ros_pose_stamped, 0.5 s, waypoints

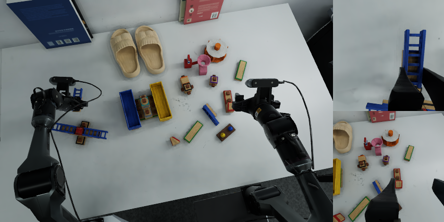R 331 -309 216, 67 -12 -74, -17 -99 1, 67. L 473 307 67, 24 -5 -97, -23 -97 -1, 31. Camera 118 13 930, 29 -6 -96, -19 -98 0
right_pose: {position: {x: 0.3305, y: -0.3091, z: 0.2164}, orientation: {x: 0.929, y: -0.079, z: 0.361, w: 0.034}}
right_gripper: {position: 0.0674}
left_pose: {position: {x: 0.4727, y: 0.3075, z: 0.0669}, orientation: {x: 0.985, y: -0.115, z: 0.124, w: 0.011}}
left_gripper: {position: 0.0309}

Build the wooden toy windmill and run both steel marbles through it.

right_pose: {position: {x: 0.3302, y: -0.3094, z: 0.2163}, orientation: {x: 0.929, y: -0.079, z: 0.361, w: 0.034}}
right_gripper: {position: 0.0680}
left_pose: {position: {x: 0.4152, y: 0.2962, z: 0.0899}, orientation: {x: 0.976, y: -0.172, z: 0.129, w: 0.024}}
left_gripper: {position: 0.0176}
